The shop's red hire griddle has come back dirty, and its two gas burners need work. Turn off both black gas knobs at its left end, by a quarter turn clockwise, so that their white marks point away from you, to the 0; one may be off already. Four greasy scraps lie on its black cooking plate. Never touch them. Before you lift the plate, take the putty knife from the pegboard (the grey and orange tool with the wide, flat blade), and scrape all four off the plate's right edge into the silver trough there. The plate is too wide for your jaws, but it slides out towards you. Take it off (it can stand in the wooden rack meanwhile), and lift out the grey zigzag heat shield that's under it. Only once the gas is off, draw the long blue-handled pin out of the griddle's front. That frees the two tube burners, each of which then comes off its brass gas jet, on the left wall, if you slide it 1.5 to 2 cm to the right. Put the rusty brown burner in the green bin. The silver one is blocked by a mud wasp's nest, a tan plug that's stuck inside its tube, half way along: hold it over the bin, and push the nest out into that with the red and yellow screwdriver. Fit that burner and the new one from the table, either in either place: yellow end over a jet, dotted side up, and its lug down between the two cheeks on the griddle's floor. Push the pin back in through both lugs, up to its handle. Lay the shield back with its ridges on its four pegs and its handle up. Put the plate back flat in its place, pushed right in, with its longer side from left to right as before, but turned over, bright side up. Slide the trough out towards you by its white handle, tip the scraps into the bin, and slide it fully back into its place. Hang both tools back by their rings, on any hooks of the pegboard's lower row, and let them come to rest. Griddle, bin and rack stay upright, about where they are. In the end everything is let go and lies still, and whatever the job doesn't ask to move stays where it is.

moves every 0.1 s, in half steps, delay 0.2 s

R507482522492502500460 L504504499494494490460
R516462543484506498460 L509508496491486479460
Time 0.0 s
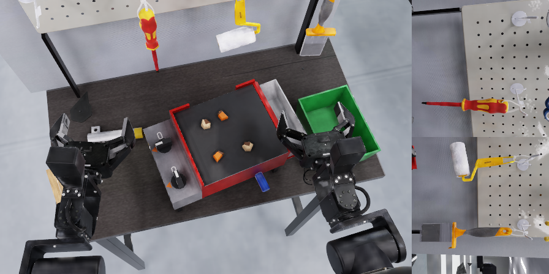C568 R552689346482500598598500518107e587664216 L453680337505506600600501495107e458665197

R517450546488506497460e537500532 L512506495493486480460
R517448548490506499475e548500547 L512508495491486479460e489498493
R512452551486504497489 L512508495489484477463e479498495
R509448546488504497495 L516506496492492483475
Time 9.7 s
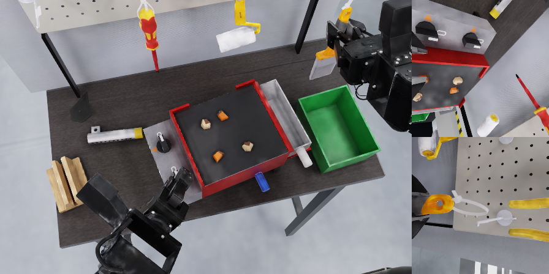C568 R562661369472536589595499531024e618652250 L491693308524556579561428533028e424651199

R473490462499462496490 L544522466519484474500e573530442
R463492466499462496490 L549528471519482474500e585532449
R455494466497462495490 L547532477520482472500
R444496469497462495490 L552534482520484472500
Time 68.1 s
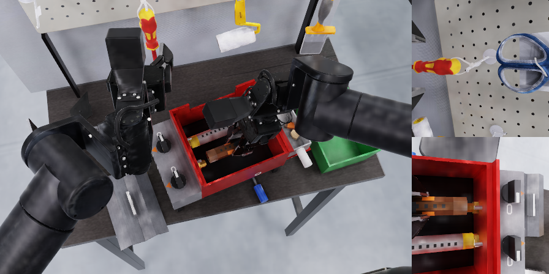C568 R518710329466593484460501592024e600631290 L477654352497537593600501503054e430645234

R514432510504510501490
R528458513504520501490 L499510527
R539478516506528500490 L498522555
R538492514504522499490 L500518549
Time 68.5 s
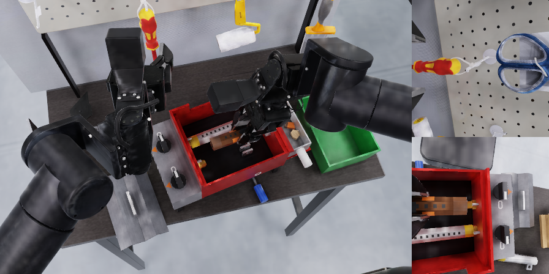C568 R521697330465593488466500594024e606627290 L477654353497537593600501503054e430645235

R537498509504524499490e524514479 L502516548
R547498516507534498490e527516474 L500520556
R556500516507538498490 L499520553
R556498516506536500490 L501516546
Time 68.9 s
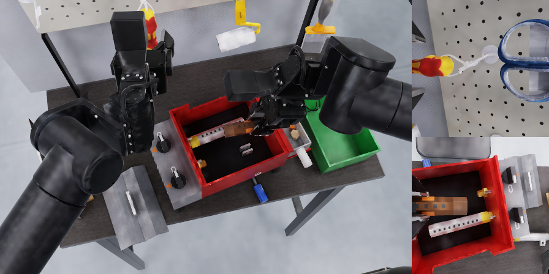C568 R529695334465594499485496599024e611627288 L477659363497537593600501503054e434644240

R558498517506536500490 L502508525
R557500519507538498490 L502502509
R558500517507538498490 L500498500500502500460
R556500516507536498490 L500500500500502500460
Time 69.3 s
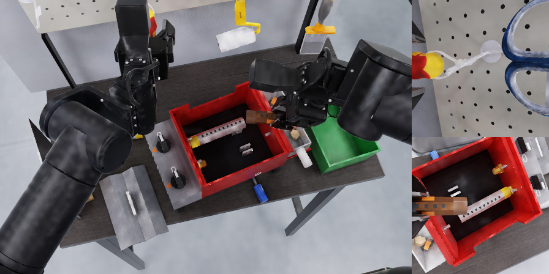C568 R540694338468594513511490599024e616630282 L477662370497537593600501503054e438643245

R556504516507536498490 L498500500500500500460
R556506516506538500490 L498500500500500500470
R554512514506538500490 L498500500500500500470
R556514514506538500490 L498500500500500500470
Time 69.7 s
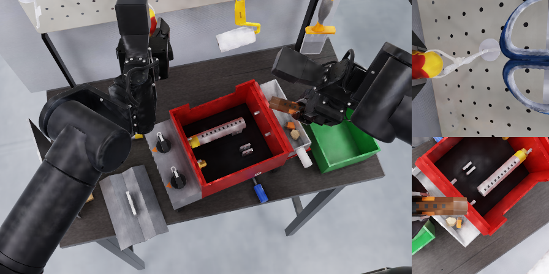C568 R550694342474593524533485593024e618634278 L477661370498537593600500502031e438643245

R554518514504536499490 L501490490
R558520517507538498490 L503480480
R558524517507538498490 L506474469
R557526512504538499490 L507478458
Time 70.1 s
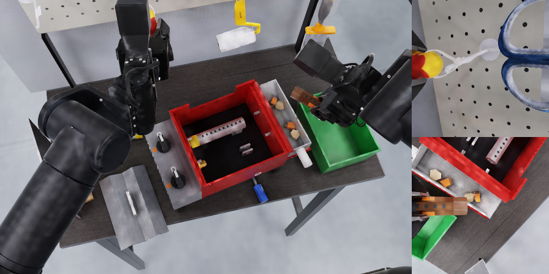C568 R562697346484592536558479579024e616642271 L477660369498537593600501502031e437643244

R559534513504538499490 L503480447501504494490
R560542515507538498490 L499482440502506486490
R542560507502526499490 L488492451503508482490
R523574500500516500490 L482498466504510478490
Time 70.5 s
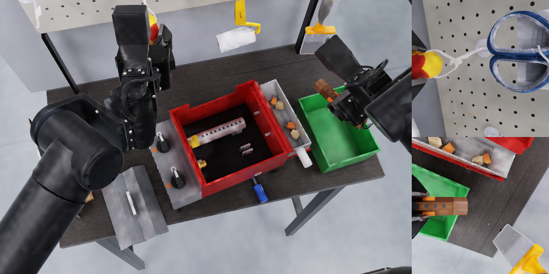C568 R574702350496590544576474559024e611649265 L479655361501536593600497500031e433644240

R516576500500510500490 L476502473502510478490
R511578497500506500490 L475500475501510480490
R507576496 L477498476501510480490
R504578493 L477498476503510480490
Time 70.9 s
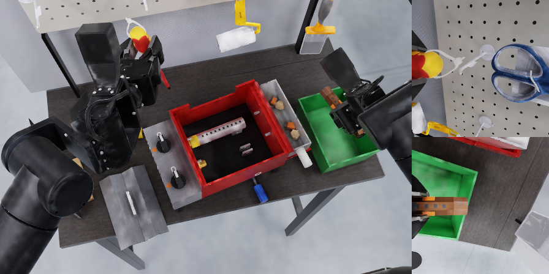C568 R578715352501589546582473551024e606654260 L477653354514533593598482491031e427645230

R503550495e500500500 L484502483501504488490
R503534495e501498502 L481502479501508482490
R506530501 L481494470503516472490
R504520501 L465498466504514470490
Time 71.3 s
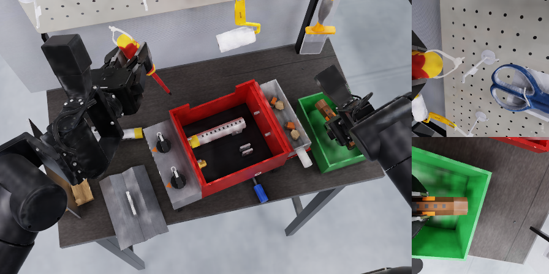C568 R578728351501589545583474550024e604656259 L474652350525529592594470484031e422645223

R500508498 L466500464502514469490
R501498502500500500517 L468502465502514468490
R501498502500500500517 L465500466504514468490
R501498502500500500515 L468502465502516469490
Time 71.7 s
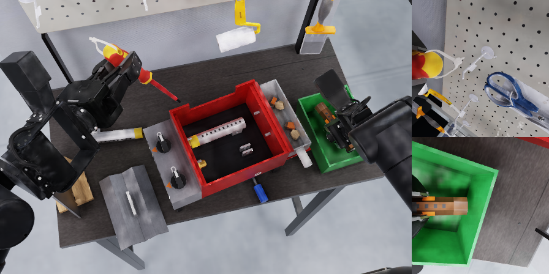C568 R578731351502589545582473550024e604656259 L470650343542519589582450471031e418644215

L466500464502516469490
R502470499 L476502480501508482490
R502440499 L487508495
R503424503
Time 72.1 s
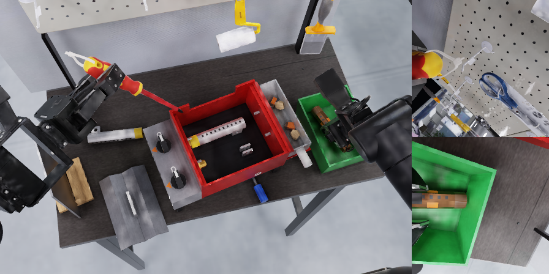C568 R578730351501589545582474550039e604655259 L465648337555506583565435461031e415642209

R503452503
R494452500500496500494
R485438494498490500494
R482424499500486500500
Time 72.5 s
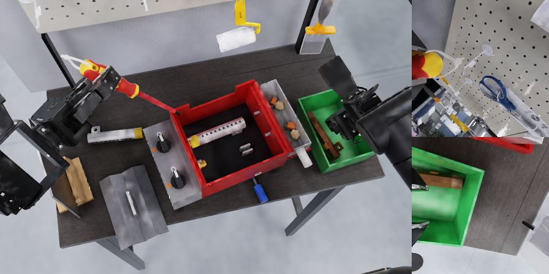C568 R578720351501589545582473550039e606654260 L464649337555506583565434461031e415642208

R467436492498476501500
R452448486495466503500
R469470490498478500500
R469476492498478500500
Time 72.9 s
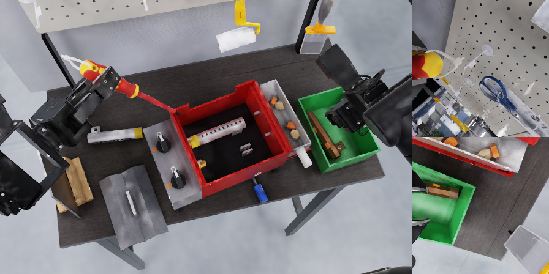C568 R572707349494591542575477562034e611650264 L464649337555506583564434462031e415642208

R455478482494468500500e530456535
R446470484494462500500e532446545
R451468490496462499500
R443476490494462500500
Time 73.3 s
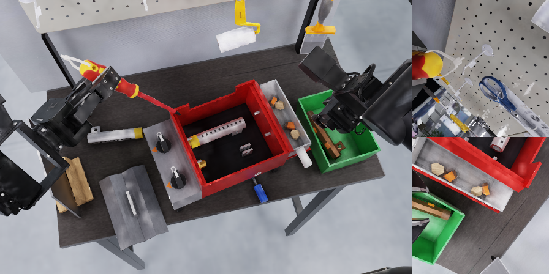C568 R563702345484592536561481577034e616643270 L464649337555506583564434462031e415642208

R442482491494462500500
R441488495496462501500
R443494498496462501500
R440502499493462502500
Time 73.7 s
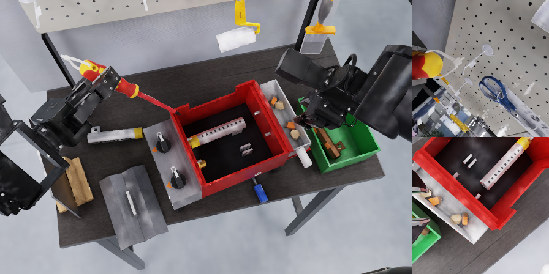C568 R551698342474593525538486591034e618634278 L464649337555506583564434462031e415642208

R442504502494464500500
R438504501494464500500
R436504500493462502500
R437506503493462502500
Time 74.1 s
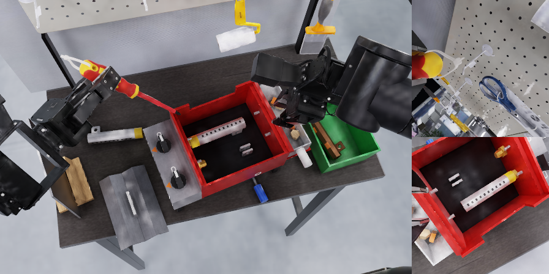C568 R538698342468594513512491599034e614629285 L464649337555506583564434462031e415642208

R437508503494464500500
R442506502494466500500
R450504502496472501500
R462504505498478501500
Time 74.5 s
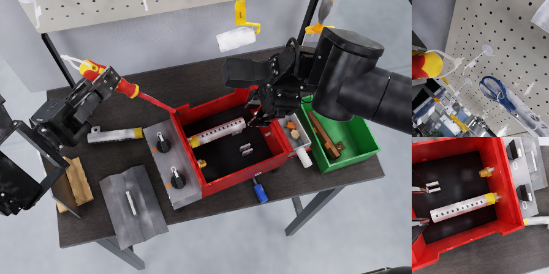C568 R525700341464593498485496599034e605627291 L464649337555506583564434462031e415642208

R479502501498488501500
R485502502498490500500
R481502501498490500500
R477502500498490501500
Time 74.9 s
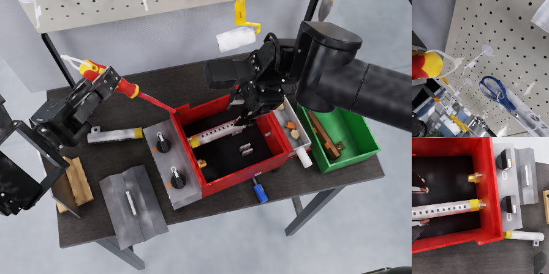C568 R518700342464593491472498596034e598626294 L464649337555506583564434462031e415642208

R484502500498490501500
R487502501498492500500
R485502500498492500500
R485502500498492500500
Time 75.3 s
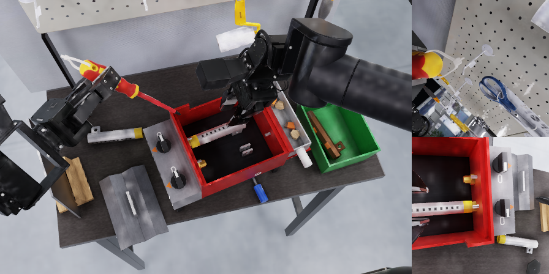C568 R515701342464593487465500594034e594626295 L464649337555506583564434462031e415642208

R490502499500494500500
R496500501
hold
hold
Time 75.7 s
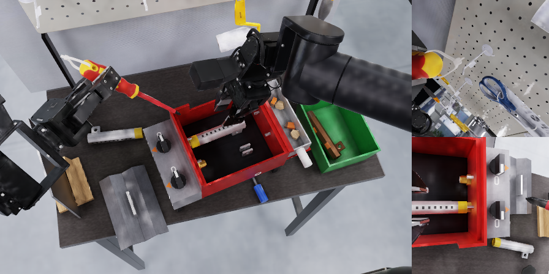C568 R512701341465592485460500592034e591626296 L464649337555506583564434462031e415642208

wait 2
R488530497
R479558495
R478568488
R490564489
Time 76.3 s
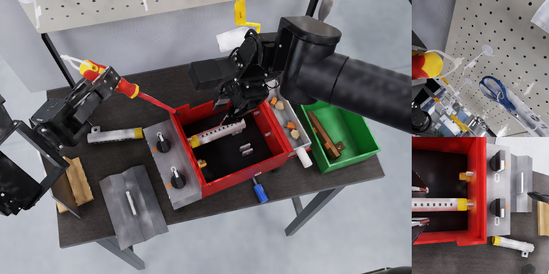C568 R511703342465592485460499592034e589627295 L464649337555506583564434462031e415642208

R497558495
R501560496
R501560496
R501538494
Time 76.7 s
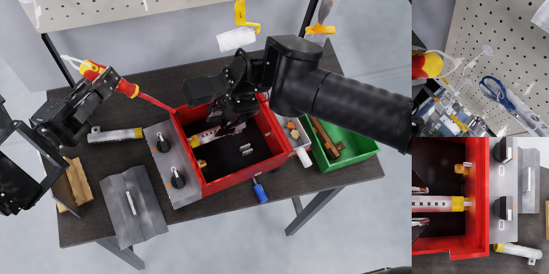C568 R508715341465592485460500592034e583631294 L464649337555506583564434462031e415642208

R503516495
R500502498500500500466
R500502498500500500466
R500502500500500500477
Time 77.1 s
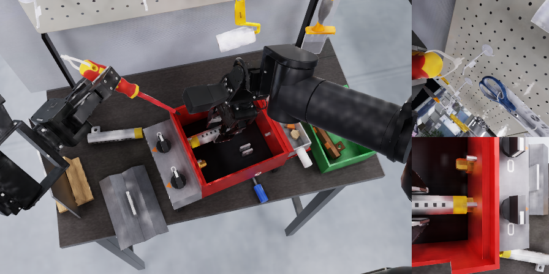C568 R508721341465592485460500592029e579633292 L464649337555506583564434462031e415642208

R500502500500500500477
R500502500500500500477
hold
hold
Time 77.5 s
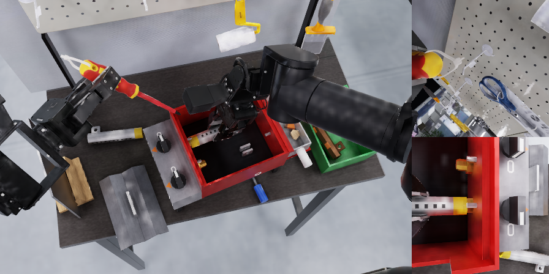C568 R508721341465592484460501592024e579633292 L464649337555506583564434462031e415642208

R508504502
R517504506
R522502510
R528502513
R520502509
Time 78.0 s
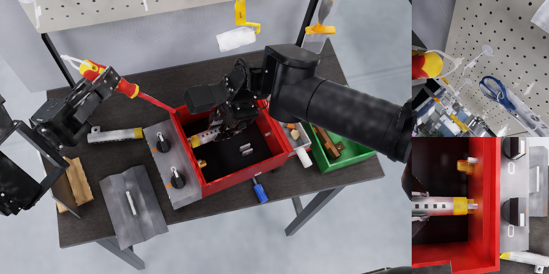C568 R509721341465592484459500591024e579633292 L464649337555506583564434462031e415642208

R513504505
R508484502
R508462502
R501438502
